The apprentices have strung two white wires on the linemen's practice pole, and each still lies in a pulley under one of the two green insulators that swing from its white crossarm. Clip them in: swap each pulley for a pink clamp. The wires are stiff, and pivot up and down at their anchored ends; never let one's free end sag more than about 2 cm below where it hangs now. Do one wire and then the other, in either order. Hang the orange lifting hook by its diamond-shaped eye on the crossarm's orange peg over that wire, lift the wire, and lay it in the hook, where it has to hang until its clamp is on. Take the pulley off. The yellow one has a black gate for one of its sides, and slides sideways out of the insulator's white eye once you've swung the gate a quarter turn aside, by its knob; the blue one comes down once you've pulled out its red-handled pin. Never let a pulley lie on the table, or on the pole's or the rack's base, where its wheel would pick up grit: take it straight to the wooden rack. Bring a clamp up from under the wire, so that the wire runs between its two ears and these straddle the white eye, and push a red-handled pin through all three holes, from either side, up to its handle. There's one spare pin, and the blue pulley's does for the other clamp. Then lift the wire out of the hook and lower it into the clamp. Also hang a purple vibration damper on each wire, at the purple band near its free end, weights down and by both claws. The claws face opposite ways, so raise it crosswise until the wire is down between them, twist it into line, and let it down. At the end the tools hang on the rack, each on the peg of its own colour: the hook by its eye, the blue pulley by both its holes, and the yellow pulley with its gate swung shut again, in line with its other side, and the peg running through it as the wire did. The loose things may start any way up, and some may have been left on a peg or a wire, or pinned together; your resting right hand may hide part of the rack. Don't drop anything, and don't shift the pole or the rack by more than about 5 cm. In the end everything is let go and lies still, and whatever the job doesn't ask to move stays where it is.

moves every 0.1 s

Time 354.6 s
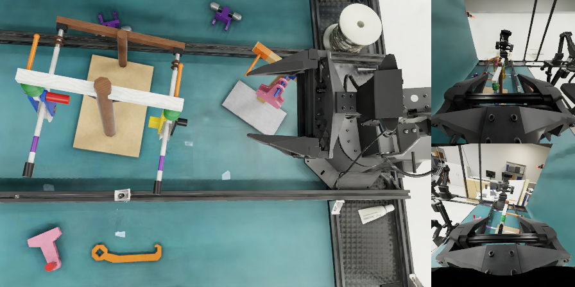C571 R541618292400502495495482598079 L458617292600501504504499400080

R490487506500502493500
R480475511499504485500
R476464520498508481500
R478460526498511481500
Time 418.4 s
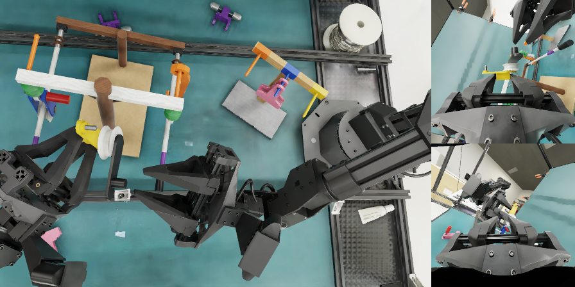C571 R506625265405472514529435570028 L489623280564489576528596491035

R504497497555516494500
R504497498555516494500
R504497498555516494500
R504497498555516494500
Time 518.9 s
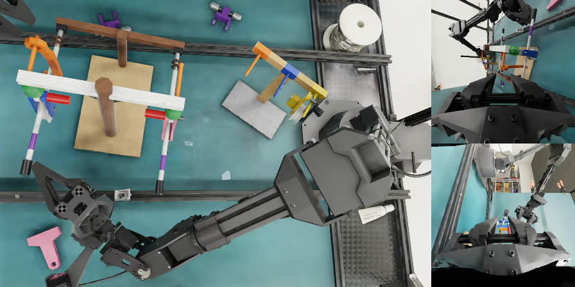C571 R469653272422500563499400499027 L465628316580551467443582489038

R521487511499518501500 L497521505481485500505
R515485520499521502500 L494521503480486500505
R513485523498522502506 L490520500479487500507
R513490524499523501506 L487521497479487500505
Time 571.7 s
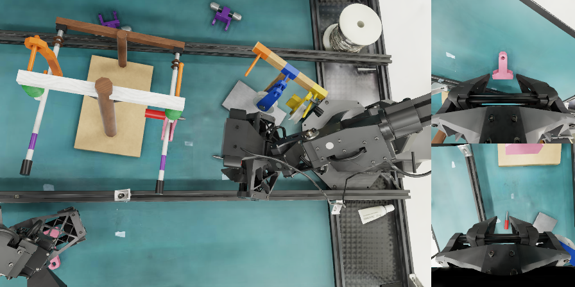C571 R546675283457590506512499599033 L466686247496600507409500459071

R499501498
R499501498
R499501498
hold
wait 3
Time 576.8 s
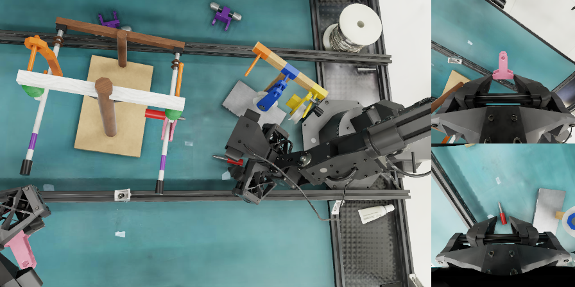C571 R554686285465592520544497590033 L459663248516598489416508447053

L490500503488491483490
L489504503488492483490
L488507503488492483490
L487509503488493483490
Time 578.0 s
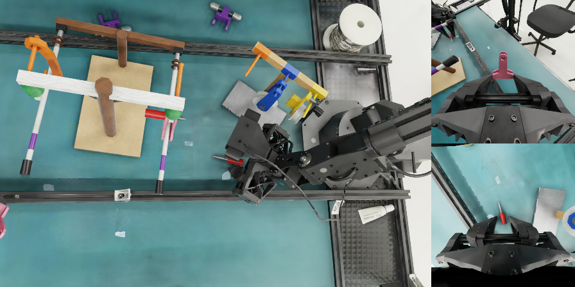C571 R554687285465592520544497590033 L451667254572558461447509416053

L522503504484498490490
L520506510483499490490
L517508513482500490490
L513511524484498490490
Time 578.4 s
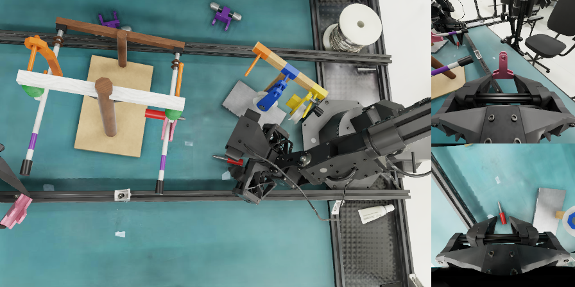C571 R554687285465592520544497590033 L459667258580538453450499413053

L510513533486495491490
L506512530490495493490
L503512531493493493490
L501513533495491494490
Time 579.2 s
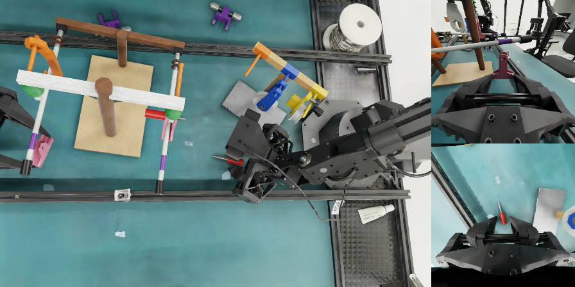C571 R554687285465592520544497590033 L464673285594515470471496404053

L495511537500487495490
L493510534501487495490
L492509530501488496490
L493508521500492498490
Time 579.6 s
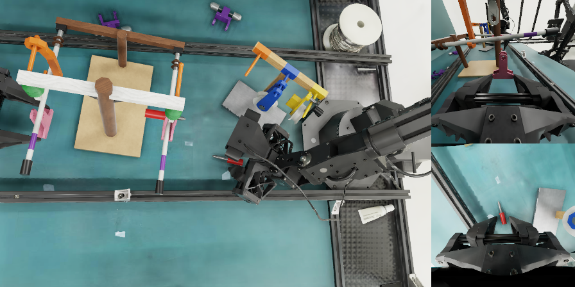C571 R554687285465592520544497590033 L463675297599509485485499401053

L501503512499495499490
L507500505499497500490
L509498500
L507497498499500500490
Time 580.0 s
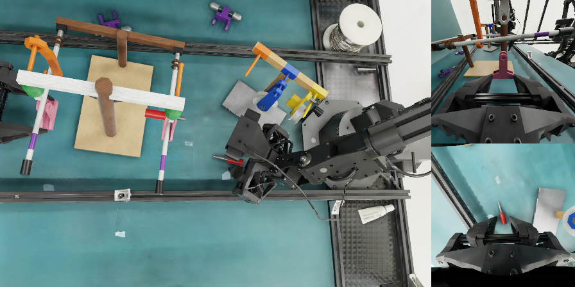C571 R554687285465592520544497590033 L466675300599509490490499401053

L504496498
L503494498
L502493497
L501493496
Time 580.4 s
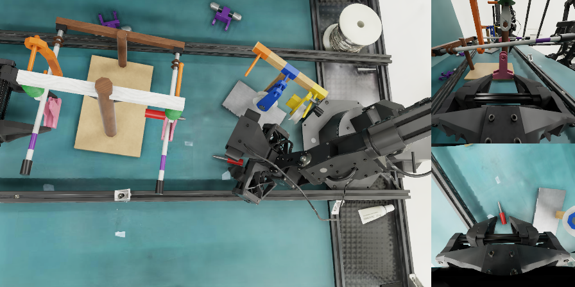C571 R554687285465592520544497590033 L467673300599508490490499400053

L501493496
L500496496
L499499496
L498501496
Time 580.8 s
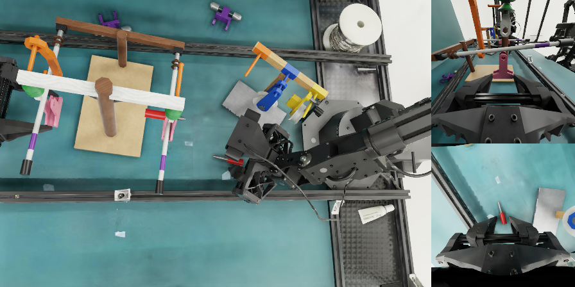C571 R554687285465592520544497590033 L468671300599508490490500400053

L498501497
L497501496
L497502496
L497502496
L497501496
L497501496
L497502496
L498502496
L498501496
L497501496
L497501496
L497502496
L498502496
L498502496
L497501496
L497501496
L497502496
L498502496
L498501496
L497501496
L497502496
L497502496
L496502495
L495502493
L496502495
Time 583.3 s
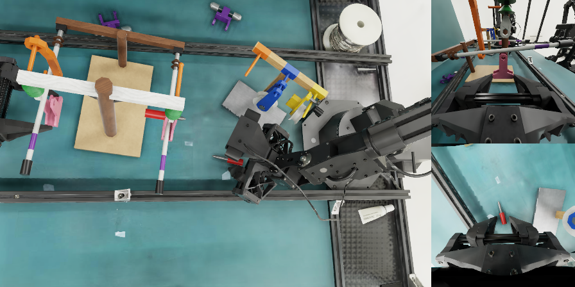C571 R554687285465592520544497590033 L468670300599507491490500400053

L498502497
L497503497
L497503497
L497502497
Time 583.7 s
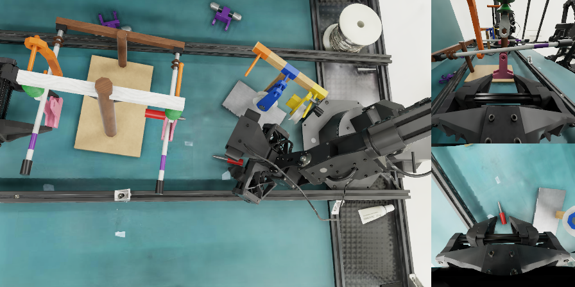C571 R554687285465592520544497590033 L468671300599508490490500401053

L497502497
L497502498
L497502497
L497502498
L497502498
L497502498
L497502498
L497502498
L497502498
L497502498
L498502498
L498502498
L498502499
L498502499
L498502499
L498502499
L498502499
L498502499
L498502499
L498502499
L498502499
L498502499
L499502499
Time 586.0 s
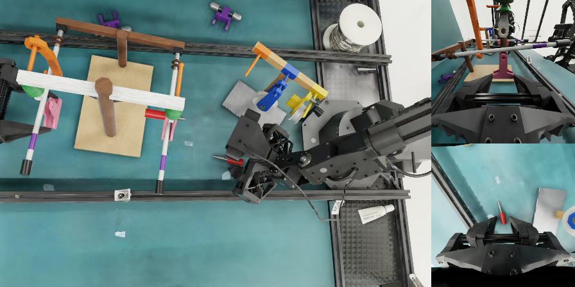C571 R554687285465592520544497590033 L468671299599508489490499401053

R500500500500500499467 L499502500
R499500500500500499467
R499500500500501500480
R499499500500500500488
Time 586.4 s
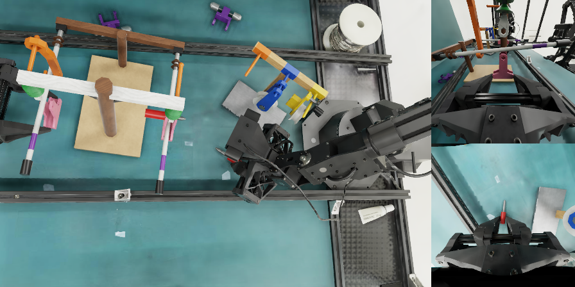C571 R554687285466592520544497590013 L468671299599508489490499401053

R499499500500500500488
R499500500500500500488
hold
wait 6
R499485500
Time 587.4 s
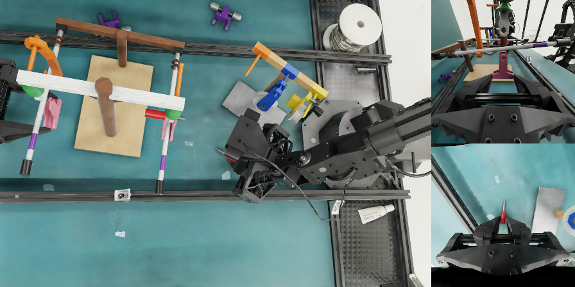C571 R554687285467592520544497590013 L467671299599508489490499401053

R499470500
R492458498502500501490
R486455497503499501490
R473452494507496501490
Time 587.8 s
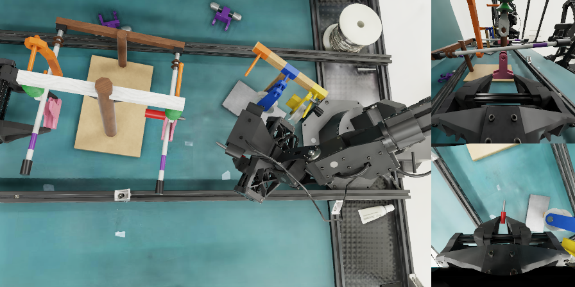C571 R551674286467591524542492590013 L467671299599508489490499401053

R462449491511494501490
R456449489514493500490
R454450488515492500490
R451454489517491500490
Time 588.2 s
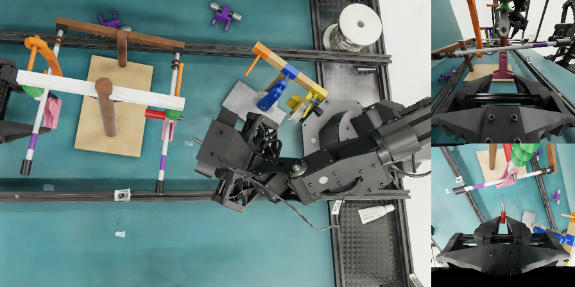C571 R536657284466587536534476591013 L467671299599508489490499401053

R449457490518491499490
R452465492519492499490
R456471494519493500490
R470480495513495501490
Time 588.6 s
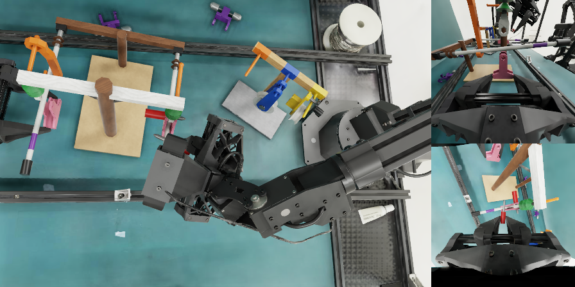C571 R520648283465578552525455586013 L467671299599508489490499401053

R474484498514495501490
R473484502517494500490
R471485503521493499490
R471484504521494500490
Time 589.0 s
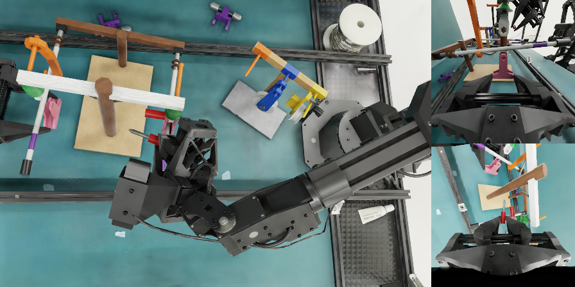C571 R511645285464567565517436575013 L467671299599508489490499401053

R471485503521494500490
R471485502522495500490
R469486500522496500490
R468487499522497500490
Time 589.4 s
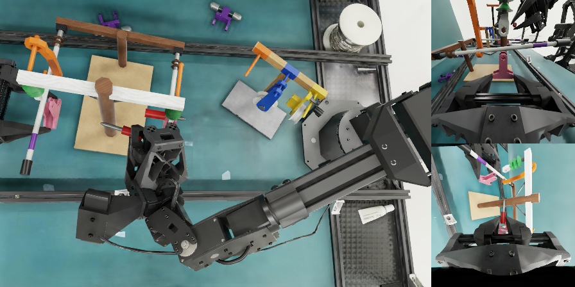C571 R501644287463549579510418556013 L467671299599508489490499401053

R469489498522497500490
R470491498522498500490
R473494497521498500490
R475496498521498500490
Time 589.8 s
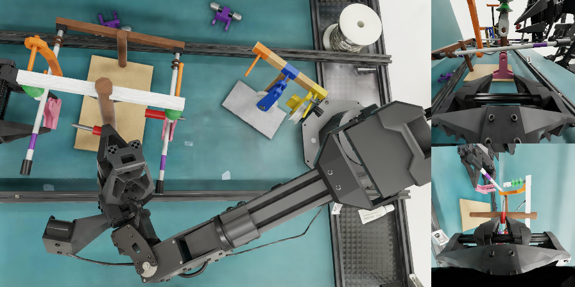C571 R490645287462529588503405532013 L467671299599508489490499401053

R479499498521497500490
R483499498520496500490
R488496498514497501490
R493490503507498503490
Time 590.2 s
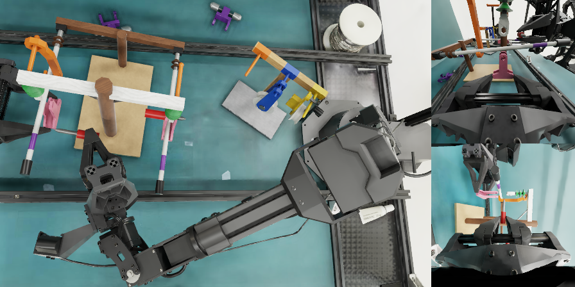C571 R485649286459512591498401512013 L467671299599508489490499401053

R495487507502500504490
R496486510500500504490
R497488511500500503490
R498488509500500503490
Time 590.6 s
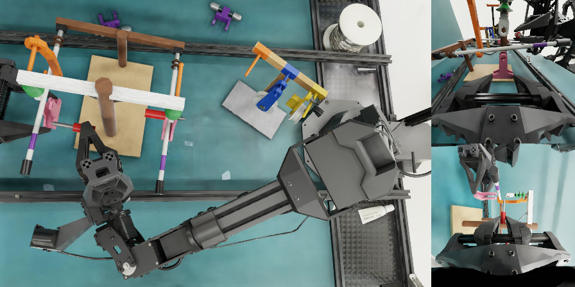C571 R484649289459510591498401510012 L467671299599508489490499401053

R499487509500500504490
R499487508499500504490
R500486506499500504490
R501485504499500504490
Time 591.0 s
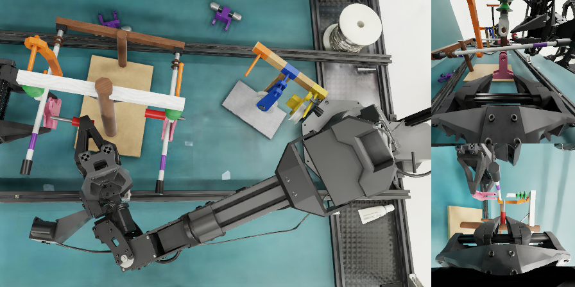C571 R483650291459510591497401510012 L467671299599508489490499401053

R501485502499500504490
R501484501499499504490
R501484501499500504490
R501484501499500505490
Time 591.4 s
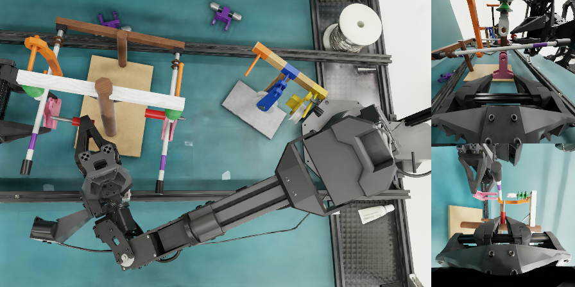C571 R483650292459510591497401510012 L467671299599508489490499401053

R501482501499500505490
R501482501499500505490
R501483501499500505490
R501483501499500505490
R501483501499500505490
R502483501499500505490
R502483501499500505490
R501484501499500504490
R501483501499500504490
R501483501499500504490
R502484501499501504490
R502484501499501504490
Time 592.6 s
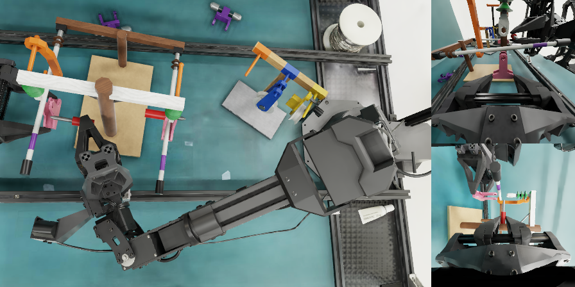C571 R483650292459510591498400509012 L467671299599508489490499401053

R501485501499500504490
R501484500498500504490
R501484500498500504490
R501484500498500504490
R501485500499500504490
R501485500499500504490
R501484500498500504490
R502478501498500505490
R503472501497500506490
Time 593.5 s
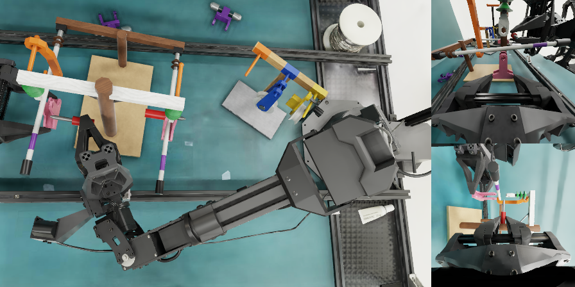C571 R483649292459510591498400510012 L467671299599508489490499401053

R502477501497500505490
R501485500499500504490
R501493500
R501495500500500501490
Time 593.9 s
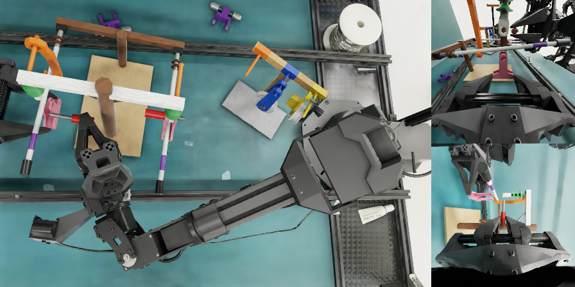C571 R483647292458510590500401511012 L467671299599508489490499401053

R500496500
R500496500
R500495500
R501496500
R501496500
R501496500
R500496500
R501496500
R501496500
R501496500
R500496500
R500496500
R501496500
R501496500
R500496500
R500496500
R500496500
R501496500
R500496500
R500496500
R500496500
R501496500
R501496500
R501496500
R501496500
R501496500
R500496507500500500490 L499498500
R499496514500500498490 L498496499
R498495513 L498496499
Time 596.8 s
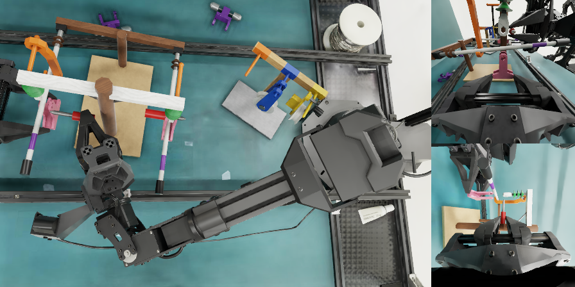C571 R483647294459510590498401510012 L467671299599509489489499401053

R498495515 L499493499
R498496513499500498490 L499491500
R499495512 L500490500
R499494509 L500493500
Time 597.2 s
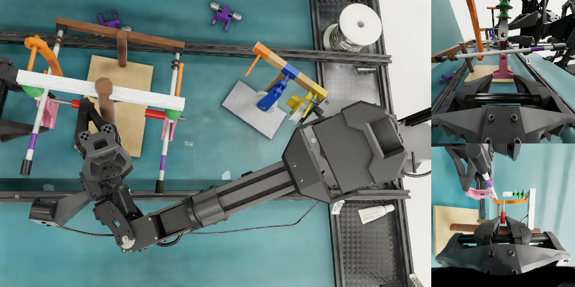C571 R483647298459511591497401511012 L467669299599508489489498401053

R499496505 L500492500
R500496501 L500491500
R500496500 L500490500
R500496500 L500490500
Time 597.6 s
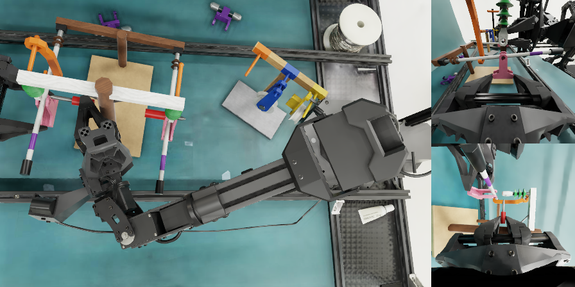C571 R483647299459511591496401511012 L467667299599508489490498401053

R500496499 L499491500
R500496499 L500494500
R500497500 L500497500
R500497500 L500498501
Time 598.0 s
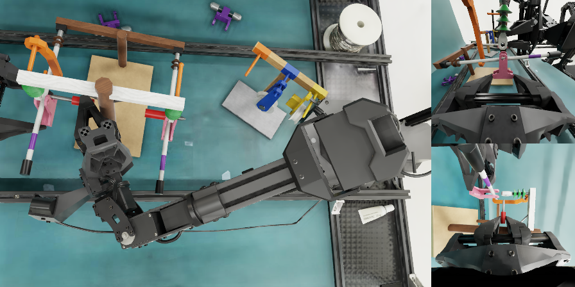C571 R483647299459511591496401511012 L467665299599508489489498401053

R500498500
R500498500
R500498500
hold
R500498500
R500498500
hold
